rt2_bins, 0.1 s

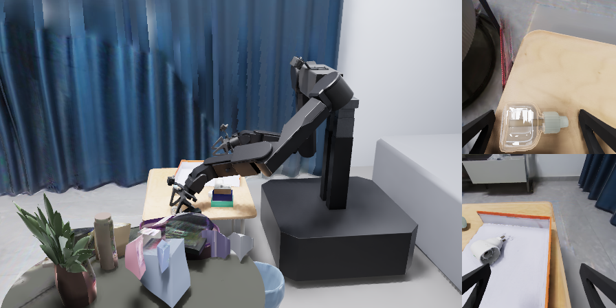R 435 -232 107, 92 0 -39, -2 -100 -3, 99. L 629 208 19, 63 17 -76, 25 -97 -1, 95. Camera 575 1781 824, -10 -93 -34, -99 11 0

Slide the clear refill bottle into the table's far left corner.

0 128 128 128 128 128 128 3 128 128 128 128 128 128 46
